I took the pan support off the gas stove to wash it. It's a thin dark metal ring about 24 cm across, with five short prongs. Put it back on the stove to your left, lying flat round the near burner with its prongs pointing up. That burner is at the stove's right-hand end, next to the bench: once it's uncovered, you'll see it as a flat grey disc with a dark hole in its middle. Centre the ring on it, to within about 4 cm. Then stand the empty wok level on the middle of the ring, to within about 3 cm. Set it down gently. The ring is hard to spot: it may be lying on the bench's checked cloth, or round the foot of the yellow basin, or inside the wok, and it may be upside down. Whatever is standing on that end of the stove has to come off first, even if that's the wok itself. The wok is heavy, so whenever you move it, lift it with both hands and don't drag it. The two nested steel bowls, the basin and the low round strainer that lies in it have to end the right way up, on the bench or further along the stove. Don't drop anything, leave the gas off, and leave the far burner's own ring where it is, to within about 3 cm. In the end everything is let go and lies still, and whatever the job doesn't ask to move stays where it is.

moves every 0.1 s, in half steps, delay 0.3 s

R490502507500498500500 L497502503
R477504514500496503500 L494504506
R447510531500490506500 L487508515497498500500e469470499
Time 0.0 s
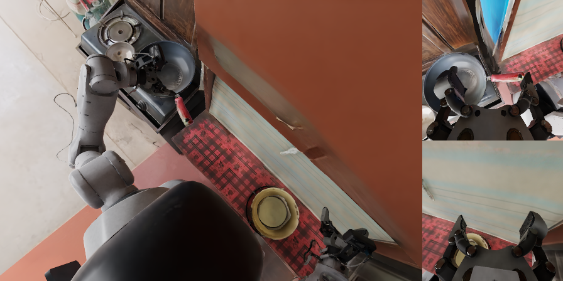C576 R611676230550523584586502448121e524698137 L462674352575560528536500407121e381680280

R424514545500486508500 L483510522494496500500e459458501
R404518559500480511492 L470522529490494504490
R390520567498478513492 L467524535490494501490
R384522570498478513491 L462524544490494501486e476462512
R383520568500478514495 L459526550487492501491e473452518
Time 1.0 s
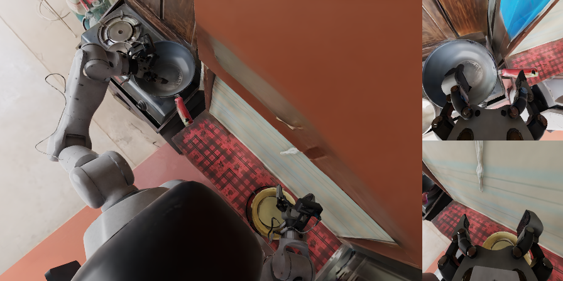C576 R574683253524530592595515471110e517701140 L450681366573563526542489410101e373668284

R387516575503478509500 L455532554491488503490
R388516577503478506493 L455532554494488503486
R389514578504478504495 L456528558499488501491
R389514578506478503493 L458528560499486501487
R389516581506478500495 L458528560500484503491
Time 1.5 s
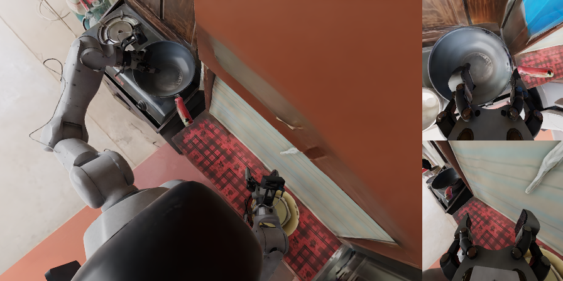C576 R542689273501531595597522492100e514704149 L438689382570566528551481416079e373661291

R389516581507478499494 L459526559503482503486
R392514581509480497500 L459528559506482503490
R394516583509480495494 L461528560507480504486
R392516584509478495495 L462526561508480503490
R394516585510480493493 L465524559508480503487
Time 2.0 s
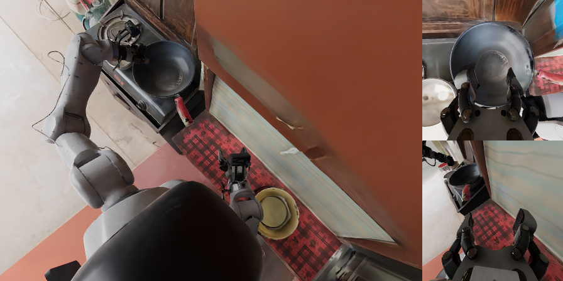C576 R515694294484526595597521511090e511706162 L428696398564567538563483424059e376659297

R396516586510480493495 L463526557508480503491
R392518584510480493493 L468520550508484503489
R396514586510480493495 L468520545506486503493
R405514574507482493494 L477514536504488502493
R419510566507486493500 L481510529504490502495
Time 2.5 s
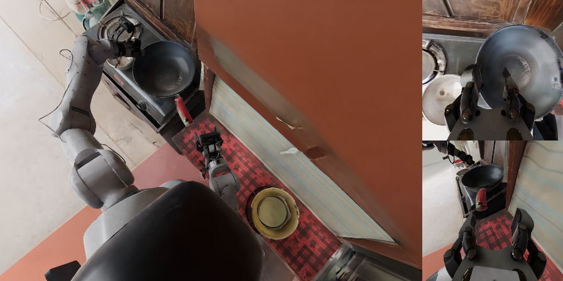C576 R489699315469519593595514529081e509705180 L418703413554565554576490436039e380659302

R444506545506490494500 L488506520503494503500
R464502529503492497500e516484537 L493504513
R484500515e519492520 L496500507
R497500506
hold
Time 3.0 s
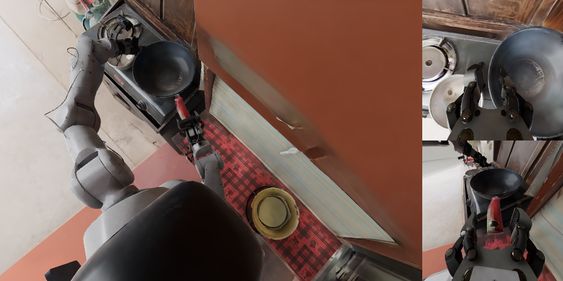C576 R469702331458515589591507541075e507700196 L414707421548564560581494442031e383658305

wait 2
R498512504 L501514501501502499500
R496524507 L501528501502504496500
R491546514499502501500 L500548500500502497494
R487560521 L500558500499500499494
R488554517e511488523 L504548499
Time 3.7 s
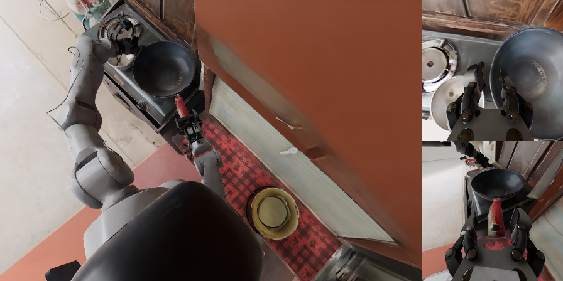C576 R468704332457515589590506543075e509699198 L413708422549563561581494441030e385658306

R493538513e517490520 L504532499
R497518506500500497460 L503514500500500500476
R499508501499500499460 L501508499500500500476
R497498500500498500460 L501502499500500500488
R497498500501498499460 L500504500500500500492
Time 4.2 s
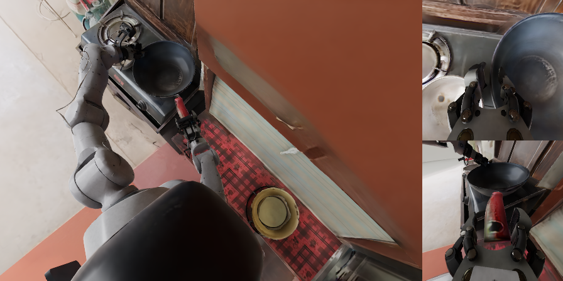C576 R466715336458515590591507541069e510697202 L413718422550562560580494441019e389661309

R497498500501498499460 L500504500500500500492
R497498500500500500460 L500504500500498500492
hold
hold
hold
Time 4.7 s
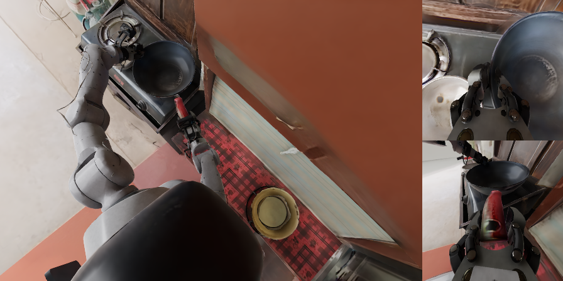C576 R466716336458515590591507541053e510697202 L414718422550562560580494440010e390661309

hold
R500488500 L501488499
R503478497501500499490 L501474499501500499492
R512456483504498499490 L505452479504500496492
R518440469506498497490 L508434465506498494492
R525458437504494499490 L503454422506496497492
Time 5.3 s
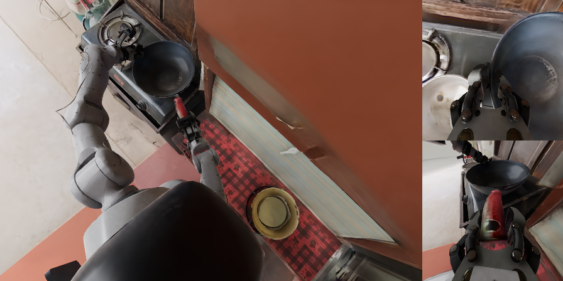C576 R466715336458516589591507541053e511698201 L413718421549563560581493442010e387662306

R534482412503490500490e554526423 L501480388504492499492
R536500399501488501490e560524412 L496498368500490500491
R536498399503488500490 L498492371501492499492
R539498402501488499490 L503490373504492499492
R539498402501488499490 L503492373504490499492
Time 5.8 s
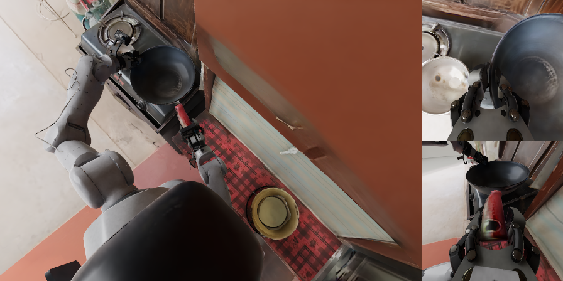C576 R471708321453516587588505547053e518702189 L413711404546561565585492447010e373665286

R543502403501490499490 L508494376501490499492
R547504405501490499490 L515496377501492499492
R557510409501490499490 L528502382504492499492
R567514414500490500490 L536506388503492500492
R577518421500492500490e538472424 L552512395501492499492
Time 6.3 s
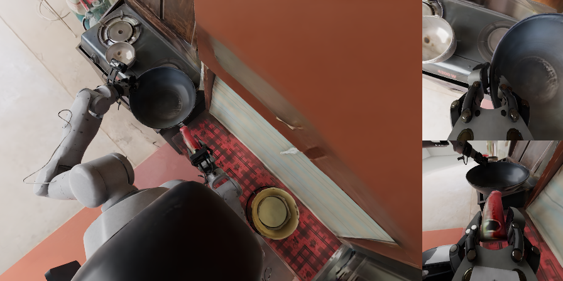C576 R479708296443516581582504557053e530703168 L412712371539561569590492457010e368670252

R582520427501492499490e537470431 L560516404503492497492
R589526437 L570520417502494496492
R595528443500496500490 L578522425500496497492
R597530448499496499490 L581522431501496499492
R597530451499496499490 L581522431503496497492
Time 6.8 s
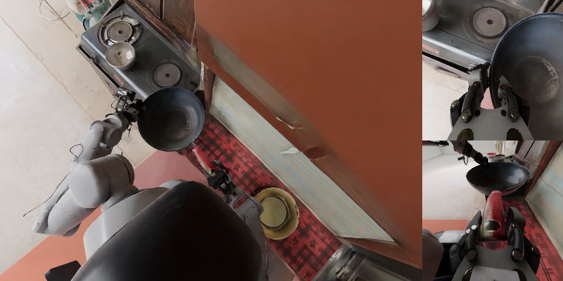C576 R496713276436515575576503564053e541697150 L422717345532560573593493465010e376669224

R573532466e543464487 L560526450
R551536478501498499490e538472497 L542530468500498497492
R528530492 L523526486
R514520500 L513518496
R506510506 L504508504
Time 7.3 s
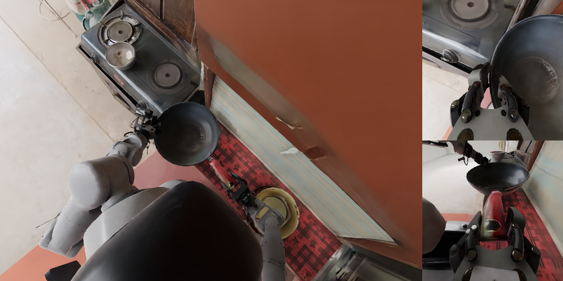C576 R515722264432515572573504568053e549689142 L438725329529560574595493469010e384668213

R506506506e521486508 L504506504
R506498506e521484505 L506500506
R506496503 L504500502
R506494503 L506498500
R504494502 L504498499
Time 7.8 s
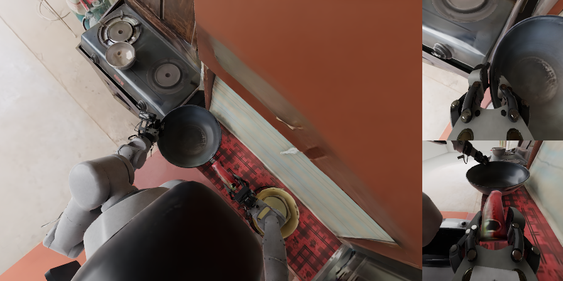C576 R517727263432516572573504568053e552687144 L440730328528560574595493469010e386670212

R504496502 L503498500
R504496502 L503498500
R504496502
R504496502
R503496503
R503496503
R501502501 L501504501
R501506501 L501508501
R501506501 L500506500
R499504501e507494502 L499506499
Re507494502 L499506499
L497506497
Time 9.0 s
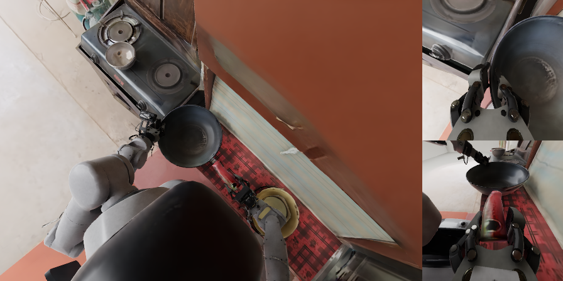C576 R517727263432515572573503568053e553687144 L441730328529560575595492469010e386670213

R499504499 L497506497
R499504499 L497506497
L499506499
L499504499
R499504499497500500516 L499504499499500499526
R499504499497500500516 L499504499499500499526
R499502499500500500513 L497502500500500500519
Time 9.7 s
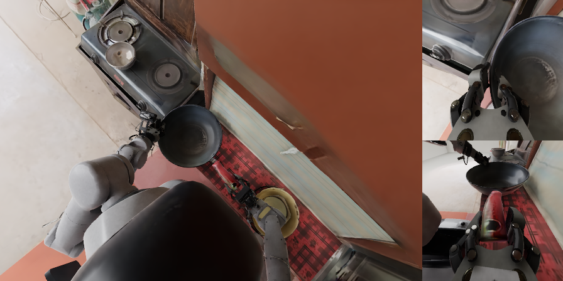C576 R517727263432515572573503568053e554686144 L441730329529559575595492469010e386670213

hold
hold
R500504500
hold
R499488499503500503500 L501496504500504500500
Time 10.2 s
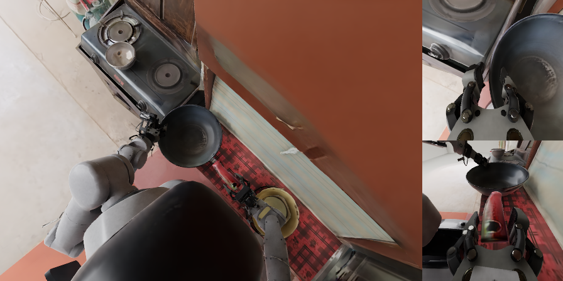C576 R517727263432515572573503568067e554686144 L441731328530560575595492469034e386670213

R500474497507500507500 L505490509500508500500
R503440497515500516500 L512476519500516500500
R506416497522502520500 L521464527500524500500
R511406531529516522500e503498500 L529448542503534500500
R516406563531530523500e487516512 L533442549503540500500
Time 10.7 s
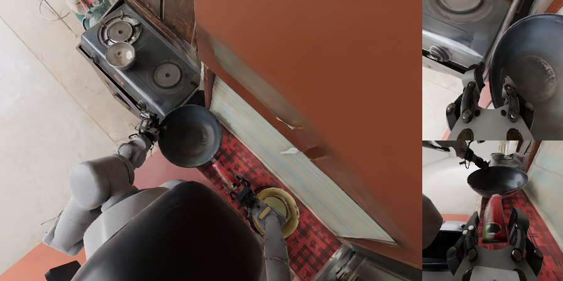C576 R517723263432509573573504568067e554686144 L442730329533560573593491464034e384670216

R509416588528538520496 L542444535500540503500
R511424603526546519500 L552450517496540504500
R514434587522548520492 L568462484489536505500
R523440567522546523494 L576474463484530507500
R535454530519546526493 L585480449480528505500
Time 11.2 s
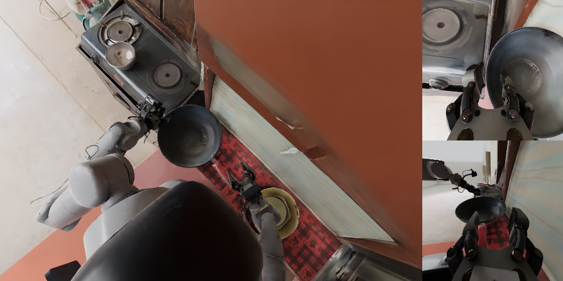C576 R522701278453479586587503549065e550690146 L450719335555562556576490436034e374672233

R547464505519546529500 L586480445480528505500
R554476476516546531495 L586480445483528505500
R560482462515546533500 L586482445483528505500
R565488443515544536495e417514471 L586482445483526505500
R568492432515544536500e416510470 L585482447486526505500
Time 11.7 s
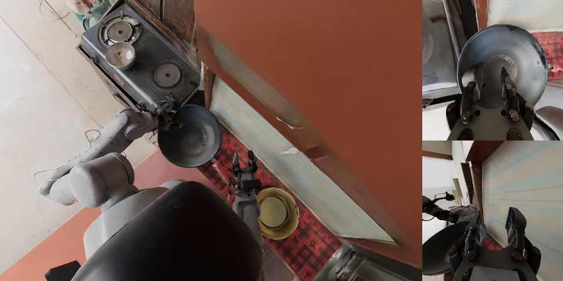C576 R532689288500458591598518509055e534700151 L469714323562574528558482421034e371674253

R572500419513544537500 L585486444489524503500
R574502412513544537500 L583488445490522501500
R574504407513544537495 L585490444491522503500
R573506405513544537500 L585490447496520501500
R567512400509544538495 L585492444497520500500e565504576
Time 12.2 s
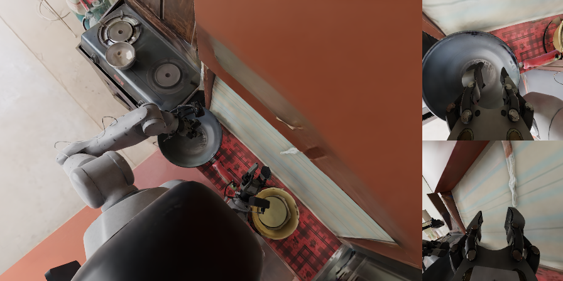C576 R551686272548454575584548475051e516702144 L489710308561579504541472413034e378678277

R562518397506542538500e410482484 L585494444499518499500e571504568
R549528389503542541500e406474482 L582496447503516500500
R542542382500542544500 L585494444503516497500
R521552383493536542495 L586494442504516496505
R505562381489532541495 L585496444504514496505e587512527
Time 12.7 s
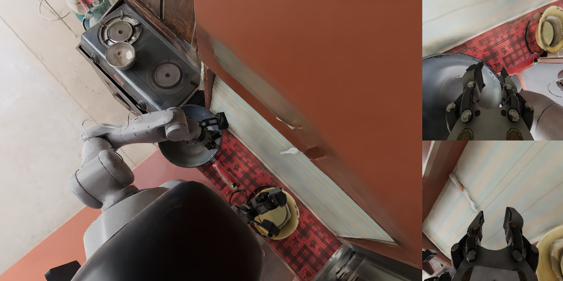C576 R568690246585473545548574453045e497699139 L509709294559580491527469409034e395681294

R483572389486526541500 L585496441504514496500e586506526
R484546435490514524500e464466474 L550498466504508499500e553504512
R493514479497504506500e502490484 L519496485e520502503
R502498496e523504489 Le501500501
R487532460491506514500 L536498477503506497500
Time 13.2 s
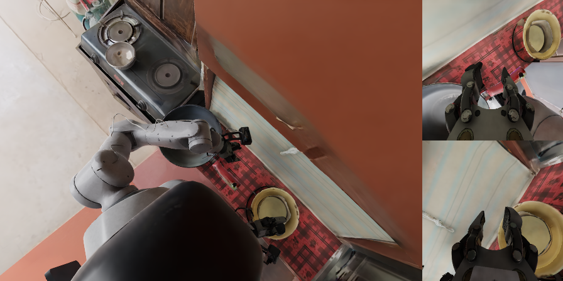C576 R570705219598509520505580440040e479690132 L528709281560579487516472405038e415685300

R487532463491506514500e496480476 L534498478503504497500e535504502
R493512481496502507500e513494482 L516496485e517500503
Re527504488 Le503498503
R484530463493504513500 L530500479501506499500
R485530464493504513500e498480477 L530500479e532500502
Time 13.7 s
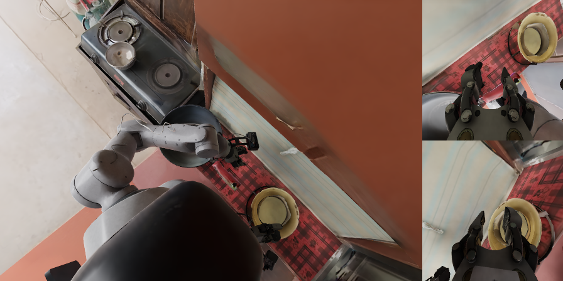C576 R568710212597518515496577436040e479686127 L533709277560579487513474404038e421686300

R493514481494502506500e513494485 L514496486e517498503
Re526506492 Le503498503
R482530464491506514500 L532500481504504499500
R482530464491506514500 L530500479
R493512481497502506500 L513498485
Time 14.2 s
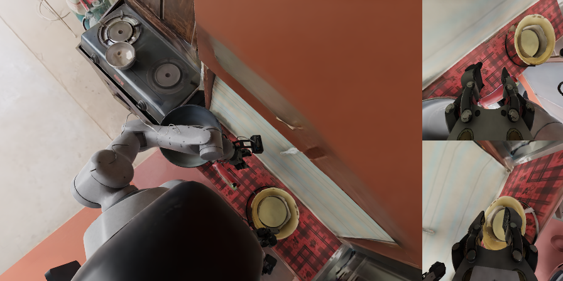C576 R565715207596525512489574434040e481684123 L537709275561578486510474404038e425686301

R502498496
hold
hold
hold
hold
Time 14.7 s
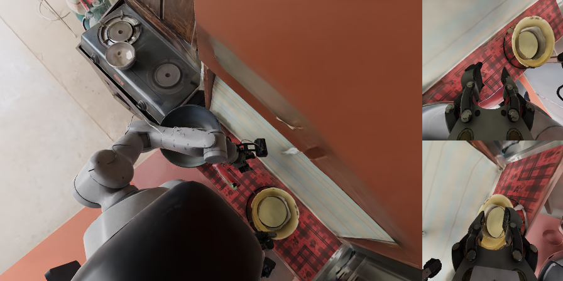C576 R563719203594532509483571432040e481682121 L541709272561578486508476403038e429687300

R500508494499502501500
R500518489496502504500
R498542477493504513500
R494562467490506518500
R499566482491506514500
R503564500493504510500
R508548514497502506500e489526535
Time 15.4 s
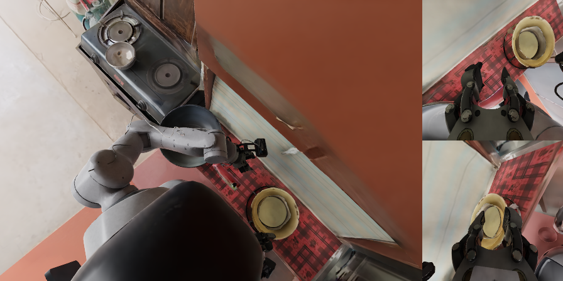C576 R563724200593537506478568430040e480682121 L541709272561578486509476403038e429687300

R509534521e489524535
R508524517
R505518514
R504508507500502500460
R501502504500502500460
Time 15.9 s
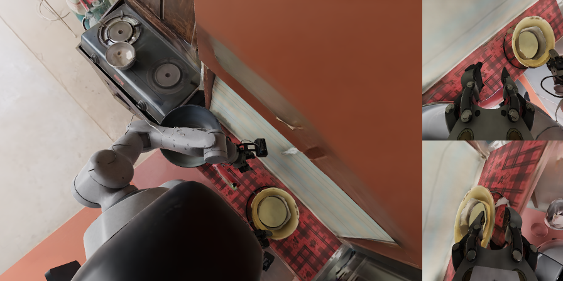C576 R563737200590543503472563428040e478685126 L541709272561578486509476403038e429687300

R500500503500500500474
R500502503500500500490
R500502503500500500490
R499502501500500500490
hold
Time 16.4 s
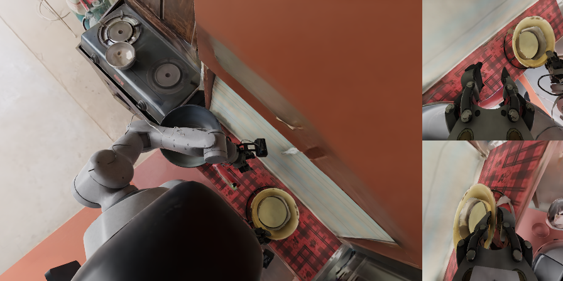C576 R564738202590543502472563428011e478687128 L541709272561578486509476403038e429687300

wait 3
R499496501509500497490
R498488504517500495490
R500458500519500493490 L510504493501498501500
R501426499519500490490 L517510486504496502500e522492509
R527418474513510493490 L536520463508496503500e549494502
R552426447504520496490 L551532449513494505500
R580444418502530496490 L569540425517492506500
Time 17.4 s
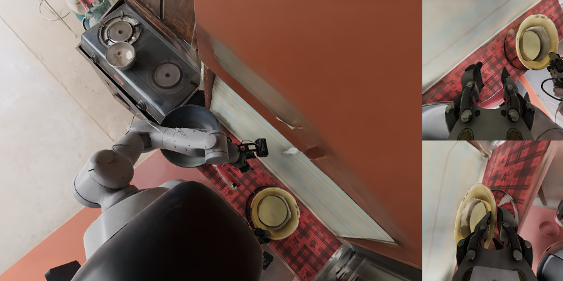C576 R563734203591540507474571435011e477685127 L542710272561579488510477403038e432687300

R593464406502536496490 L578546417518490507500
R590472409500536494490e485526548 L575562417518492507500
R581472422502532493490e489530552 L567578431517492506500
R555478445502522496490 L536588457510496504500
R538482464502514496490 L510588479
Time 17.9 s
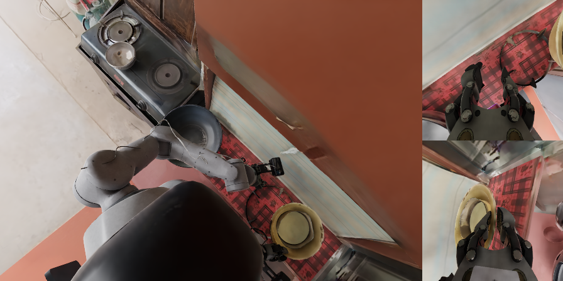C576 R578723187591540489461573444011e476684128 L558720258557582505521491403038e451687293

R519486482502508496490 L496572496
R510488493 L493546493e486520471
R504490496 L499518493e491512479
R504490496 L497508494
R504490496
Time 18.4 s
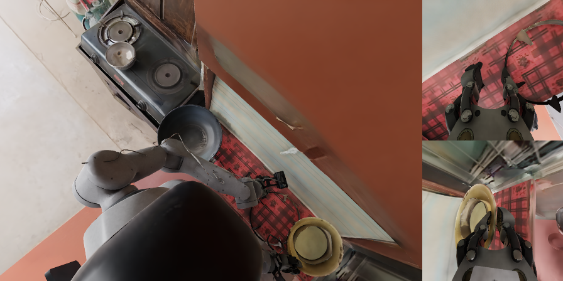C576 R588721177589539476455574450011e475689135 L565739251555582513524499403038e458690281

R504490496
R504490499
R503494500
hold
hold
